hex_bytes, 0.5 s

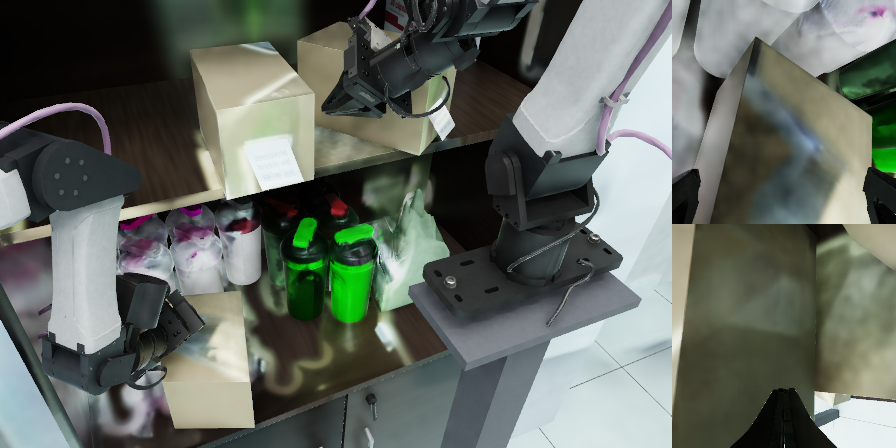R 4 303 638, -71 63 33, 71 62 34, 0. L -246 666 577, 4 62 78, 75 -53 38, 86. Camera 830, 2 61 79, 100 -3 0

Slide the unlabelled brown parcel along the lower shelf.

800800800800800800FFF7E47CF8578057F48010EB
